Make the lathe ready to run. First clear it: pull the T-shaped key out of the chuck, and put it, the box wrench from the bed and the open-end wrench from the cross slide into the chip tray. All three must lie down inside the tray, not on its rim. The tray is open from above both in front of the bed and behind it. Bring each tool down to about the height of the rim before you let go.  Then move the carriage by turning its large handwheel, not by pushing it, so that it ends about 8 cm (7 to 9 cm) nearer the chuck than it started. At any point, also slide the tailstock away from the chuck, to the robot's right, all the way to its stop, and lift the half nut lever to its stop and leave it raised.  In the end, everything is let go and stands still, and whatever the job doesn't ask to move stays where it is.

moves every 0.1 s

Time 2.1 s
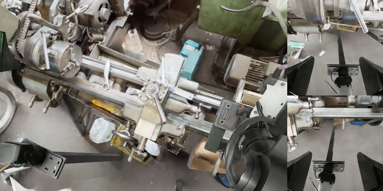C571 R532616262515589542593501464087 L379617320516590540594499465087

R503503519504509498460 L503498513510482499460
R507506538508517495460 L506495527519463498460
R500516561510522495460 L520500527526454497468
R495523575510524494482 L529498524531450496492
R490529581509523495488 L531500517529457497495
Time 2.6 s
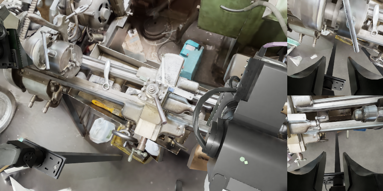C571 R528623279524587544588500452031 L389623324499584554600504495041

R489531581509523495500 L527499516526463497500
R485532578507518495500 L518498513520473498500
R481533575506513495500 L513499509514481499500
R472533571502500497500 L505497508510487500500
R465531568500490498500 L500498508506491500500
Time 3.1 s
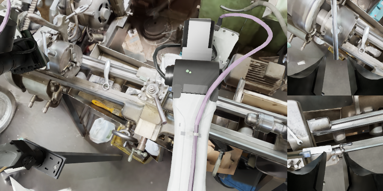C571 R516641308529586541584497446031 L398625325487574566598501518041

R456533557495476502500 L496498507505493501500
R449539547490465504500 L496498506504495501500
R445541540488459506500 L496498505503496501500
R443541537487457507500 L496499504503497501500
R450540527488468505500 L497499504502497501500
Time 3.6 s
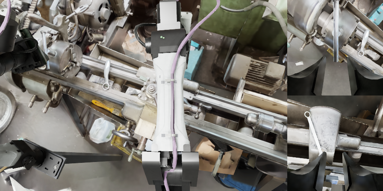C571 R498656331509590542598498483031 L398625326485573567598501521041

R458539517490478504500 L498499503
R471533502490488502500 L499499502
R480525497492493501500
R489514495494496501500
R493507493495497501500
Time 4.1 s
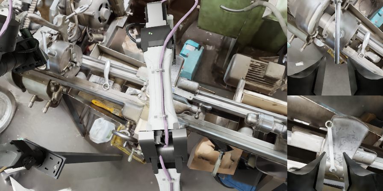C571 R490666335503593537600499495031 L397625326483572567597502523041

R494504493496497501500
R495505493496498500500
R495506493495498500500
R495506493495498500500
R495506494496498500500
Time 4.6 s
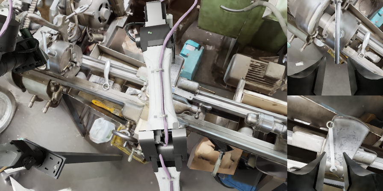C571 R490666335502593537600499496031 L397625326483572567597502523041

R496506493496498501500
R498504495
R500503497
R501503498
R501502500
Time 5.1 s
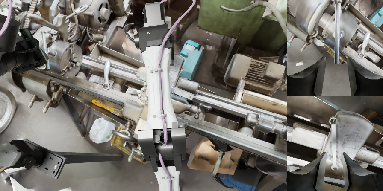C571 R488667334501594534600500498031 L397625326483572567597502523041

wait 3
R501499501
R501498501
R501498501
R501498500
hold
hold
R499503502 L503507509502501499500
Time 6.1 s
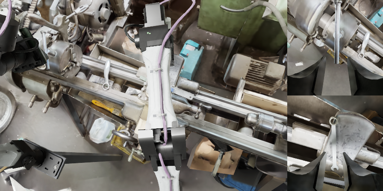C571 R488668333501594533600500498031 L397625326483572567597501523041

R497506504501500500500 L505513518504502498500
R497511503 L504525521503502498500
R498515502 L498535520
R498512504 L495535514498502501500
R497501508506500500500 L494531509497501502500
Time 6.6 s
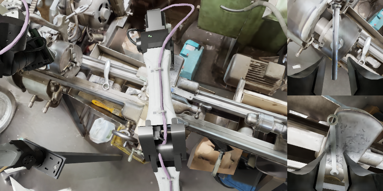C571 R488674331501596529600500498031 L397633332483571569597500524041

R497502509506500500500 L497520505498502501490
R497505508505500500500 L499514503498502501490
R497508506504500500500 L499510501498502501493
R497512505502500500500 L499509500
R497512505502500500470 L498510499498502502469
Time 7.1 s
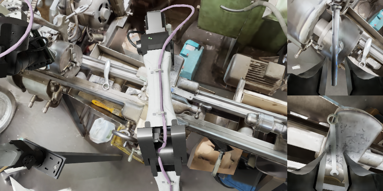C571 R488674331501595531600499498024 L397635333483571569597500524023

R497512505501500500470 L498510499498502502470
R496512504501500500484 L499509499498501501485
R500500500500500500491 L500500500500500500491
R500500500500500500491 L500500500500500500491
R500500500500500500491 L500500500500500500491
hold
R502488510503500500491 L499497495498501501491
R505476519507500500491 L497494490495501501491
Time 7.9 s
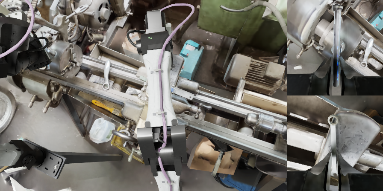C571 R489672333501594533600499498010 L396635333482571569597501524011

R504450524515500500491 L497488489495501501491
R502433518520500500491 L497482488496501501491
R503432509519500500491 L496477487497501501491
R503423506520500500491 L495472486
R502425508521501500491 L495464486
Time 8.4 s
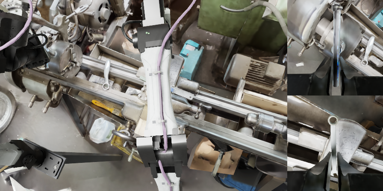C571 R488658337501589545600500499010 L396634333482573566597503523011

R502436509519501500491 L496458486502502499491
R502454509515501500491 L485463479
R502467509512500500491 L476475473501503500491
R502473508510500500491 L464481466
R502473508510501500491 L455483464
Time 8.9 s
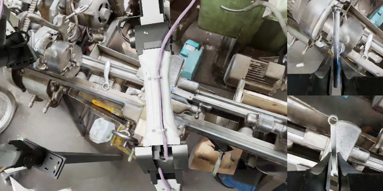C571 R488651337500586551600500499010 L390625328485573567598500521011

R502472508510501500491 L459486469501499501491
R502472508510501500491 L469490475500498502491
R502474507509501500491 L483494483
R502478506508501500491 L490497488
R501487504505500500491 L493496489
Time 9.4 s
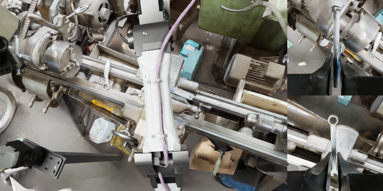C571 R488644339500582558600501499010 L382623324484572567597501523011

R501497503 L494495490
R502505501 L494495490
R501508500 L494494491
R501508499 L494494492
R502507499 L495495494
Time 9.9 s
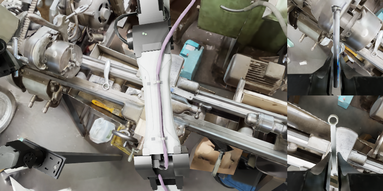C571 R488643339500581559600501499010 L381622322484573567597501522011

R501506500 L497496497
R501503501 L498498500
R501502501
R501502501 L500499502
R501502501 L500499502
R500502501 L500499502
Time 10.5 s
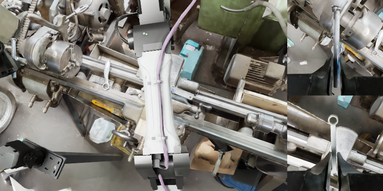C571 R489643339500581559600501499010 L381622321483573567597501523011

R500502500 L500499502
R500504500 L500499502
R500506499 L500499502
R500505499 L500499502
R500506499 L500499502
R487501502501505502491
R475495505504509505491
R451489505508507505491
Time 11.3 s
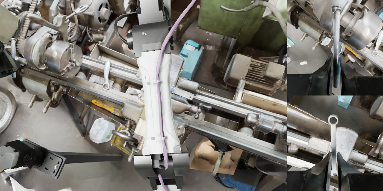C571 R487642340501580560600502495010 L380622321483573567597502523011

R429483506511503505491
R414490495511491501491
R414495484510482497491
R427505470507474492491
R436501466508468489491
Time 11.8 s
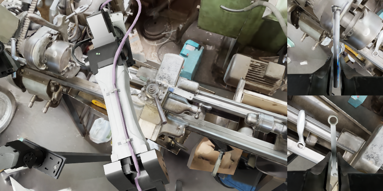C571 R456654332492582556599499516010 L380622321483572567597502523011

R441499464509464487491
R440501462508461487491
R437505462508460487491
R437509462507459487491
R439514467509461487491
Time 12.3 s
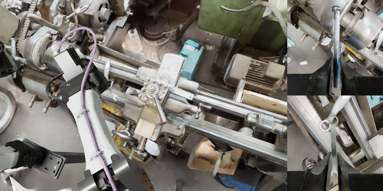C571 R436664317483586549580483557010 L380622321483572567597502523011

R441518472511463488491
R449530480514467488491
R458542488516472487491
R473556495517478485491
R482566500517483485491
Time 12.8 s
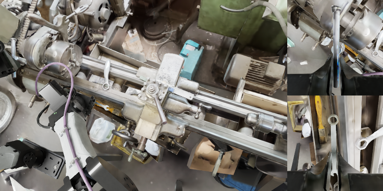C571 R418683305477585548543464583010 L380622321483572567597502523011

R491570500514487486491
R494567500512489488491
R496552504509493493491
R498540507507495497491
R499527507505498499491
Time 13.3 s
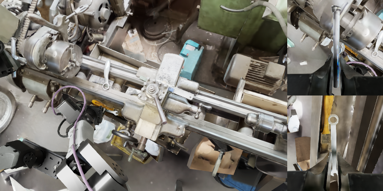C571 R418709304483585550527455585010 L381622321483572567597502523011

R502520506504500499491
R502512503503500499491
R501506501
R501501501
hold
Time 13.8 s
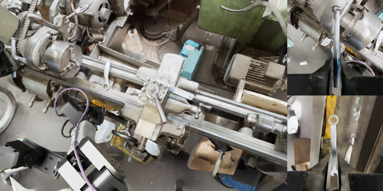C571 R417713304482584551526454585010 L381622321483572567597502523011

R502501501
R502501500
R502501500
R503502498
R502502498
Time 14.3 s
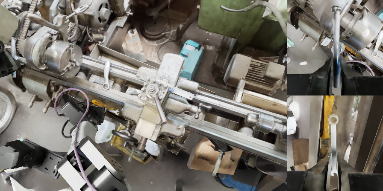C571 R418713305483583552526453584010 L381622321483572567597502523011

R501501498
hold
hold
hold
R501509502
R502517504
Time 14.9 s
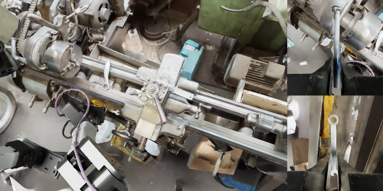C571 R418714305483583553526452584010 L381622321483572567597502523011

R501516503500500500514
R501511502499500500512
R499502504500500501510
R498498504
R498498504
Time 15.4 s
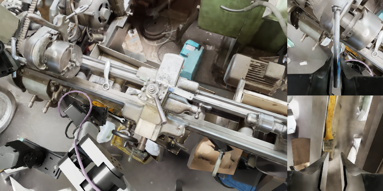C571 R419718305484584552525453584022 L381622321483572567597502523011

R499499504
R501485495498501499500
R504472485495502498500
R505452474491504499500
R504431465489507500500
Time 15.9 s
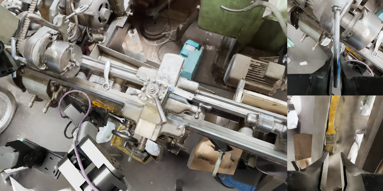C571 R421717302487586549525455586022 L381622321483572567597502523011

R505410463486512505500
R506404458483516508500
R510405456481522511500
R515407454481527512500
R528413451482535512500
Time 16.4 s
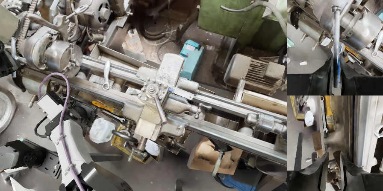C571 R421684295486590542545468583022 L381622321483572567597502523011

R538417449483542511500
R552425446485549510500 L511502500502516501491
R562430445486555509500 L522503500505532502491
R568436442487558508500 L530515493505548504491
R570439442487559507500 L533524484504557505491
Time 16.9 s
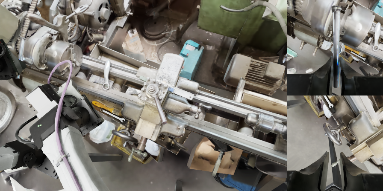C571 R438655281495593536589488543022 L385625320499571571600504497011

R569443444488560507500 L533529480504562506491
R567447446489559508500 L534532480505563506491
R564454451489558510515 L535533480505564506491
R561461453490557513515 L535533479506564505491
R557473458490556516510 L535531482508564505491
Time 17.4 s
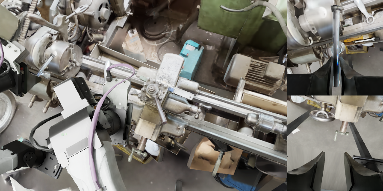C571 R463638271505596528596503474036 L392637315537571560576515436011

R553484459489554519500 L534539478506564506491
R550500461487552521500 L534544484510561507491
R547510465488551523500 L535544493515558506491
R544518468489550524500 L537553498520553506491
R541521473491549526500 L539558502523550505491
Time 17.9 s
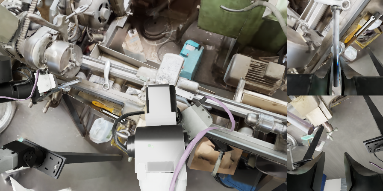C571 R487641263502599516559512420036 L399654312556574537526527407011

R539522483496549527500 L539561504526544504491
R539522491500549527500 L539559508529539502491
R537531500505547527500 L537558507529535500491
R536539506509546528500 L536557506529533499491
R524553512513538528500 L531556502524529498491
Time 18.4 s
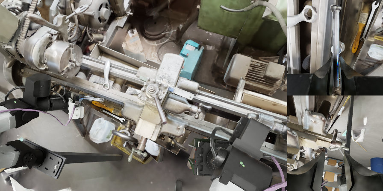C571 R510657257484597516491515402036 L408685311562574527481547414011

R516562518517531528500 L527555498519525498491
R500570519517522527500 L521545499512518497491
R491570518518517525500 L518537500507513496491
R485558516516513522500 L513525500503509495491
R484548513514511520500 L510520496500507496491
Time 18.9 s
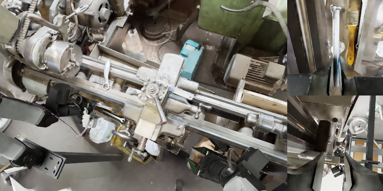C571 R510692257460586533454513412036 L411710310561576521464551422011

R486531509510509516500 L509508495500506495491
R486519504506508515500 L510501495500506495491
R489504503504506511500 L509498493500506495491
R491496503503505509500 L508499490498506496491
R490491502502504508500 L506500488497506496491
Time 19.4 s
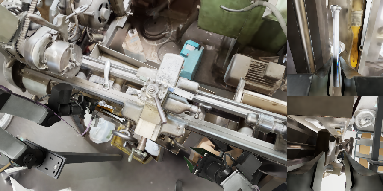C571 R509701258456581539449514415036 L412711312562575523464554424011

R489491500501503509500 L505501486496505497491
R488491498500503509500 L505502487496505497491
R487491498500503509500 L503502488496504498491
R488492497500502509500 L501503490497503499491
R491493498499502507500 L499503491497501500491
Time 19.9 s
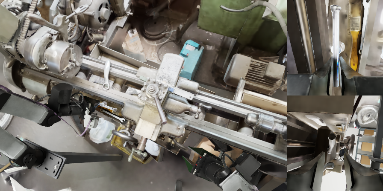C571 R507700258453578542447513416036 L414710311566573519463554425011

R494495498499501505500 L498504492
R496497498498501503500 L497503494
R498498498 L498502497
R499499498 L499502498
L499502498
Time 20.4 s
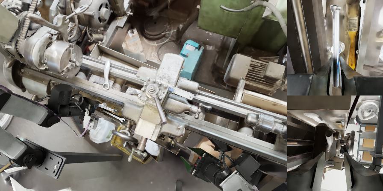C571 R506699257450576541445509417036 L413711310566573518462553424011

L499502498
L499501498
L498501498
L498501499
L498501499
hold
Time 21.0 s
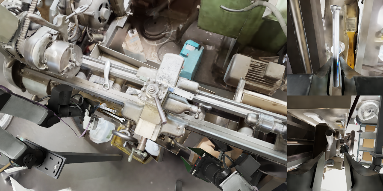C571 R506699258451577541445509417036 L413711309565574518462552424011

hold
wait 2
R503510507501500497500 L501508504
R506519513502502495500 L502516506
R503527516502501495500 L503514507501500499515
R499533515500500496500 L506503513505500497515
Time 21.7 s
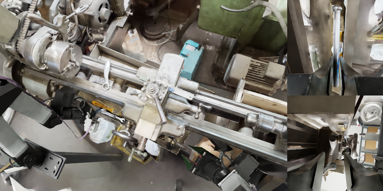C571 R506702259452577543444511418036 L411717306563577513460547421017

R495530511499498497500 L510491521508500495513
R495524507499498497500 L507493514505500497500
R498517505500499497486 L497489494497499501500
R499513504500499498486 L487483477490499505500
R500508503500499498469 L478467462483496509500
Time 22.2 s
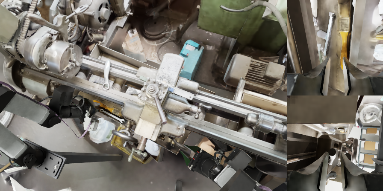C571 R505707261453577542444511418023 L412714307564576515461548422024

R499506500499499499477 L469458449476493512500
R497506497498498499486 L468446457470483514500
R497506497498498499486 L467441467465474516500
R504506492491500490485 L484437492468460514522
R510506487483502481490 L497438507472450512522
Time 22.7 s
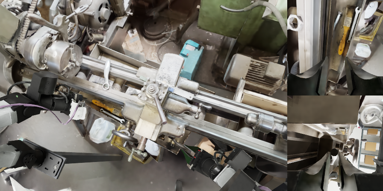C571 R506706262456579542444512418016 L411683306558581513481529406039

R513499484478503471490 L512457509476444510514
R516495481475503464490 L522471512482441507500
R515492483477503463490 L521489515484439505500
R513490485479503464490 L517495521488438503500
R511492486482502469490 L509498530492437501500
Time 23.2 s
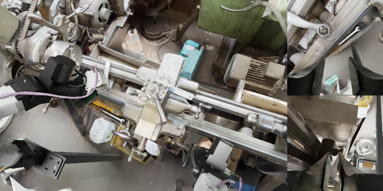C571 R507700261487595529450519416016 L423673310544587525534510406046

R510494488484502473490 L505500534495437500500
R510495489486501477490 L500503534496437499500
R509495490486501478490 L497505534496438500500
R506494494489498481490 L497505533497441500500
R503493497491496484490 L497504533498444500500
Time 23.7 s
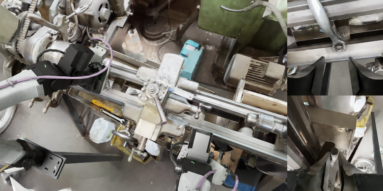C571 R507696261512598518455522414016 L428676323519589541590501456046

R503496497493496488490 L496503529499451501500
R503497497495497491490 L495502527499458502500
R503498497496497493515 L495499522500470502500
R503499497496497494515 L494498518501479503500
R503499497496497495514 L489498512502486504500
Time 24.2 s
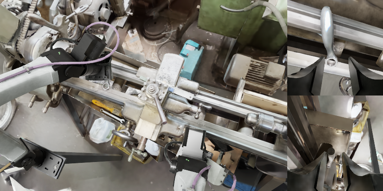C571 R506696260517598514456520412029 L433676331507590543600496492046

R505497502499497495500 L487498509502490505500
R505497504500497496500 L486500507501493506500
R504498504500498497500 L486500507501494506500
R502498505 L487499508502495506500
R501499505 L487499508502496506500
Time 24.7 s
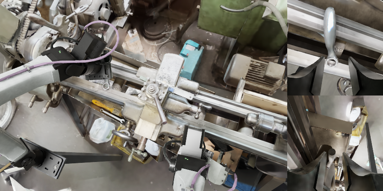C571 R507695260521597513459520411030 L432676332504590544600497497046

R500500504 L489499507502497505500
R500501502 L493500504501498504500
R500501502 L496500501
R500500503
R500501502
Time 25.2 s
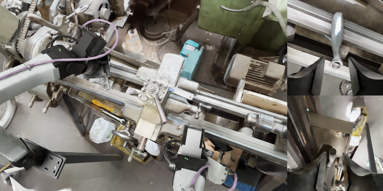C571 R507695260521597513460521411030 L429676333499589545600501500046

R500501502
R500501502
R500501502
R500500502
R500500503
R500499502
